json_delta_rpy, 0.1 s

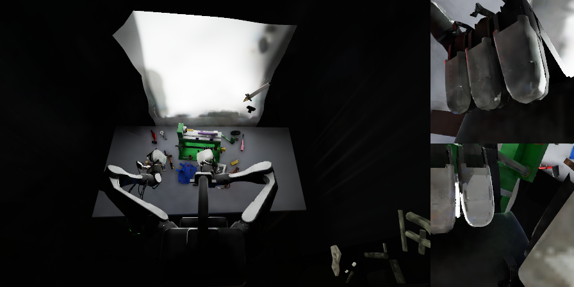R 408 2 52, 9 36 -93, -99 -9 -14, 89, tips 34 133 70, 39 16 79, 26 76 4, 40 74 -8, 53 73 -26. L 427 333 23, 4 15 -99, 97 -24 1, 33, tips 36 -103 71, 36 -44 73, 20 -73 12, 33 -72 -2, 47 -71 -16. Camera -172 -18 1301, 51 -3 -86, -1 -100 2

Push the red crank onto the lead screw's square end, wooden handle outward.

{"right": {"grip": 0.98}, "left": {"position": {"x": -0.3, "y": 0.0, "z": -2.7}, "grip": 0.42}}
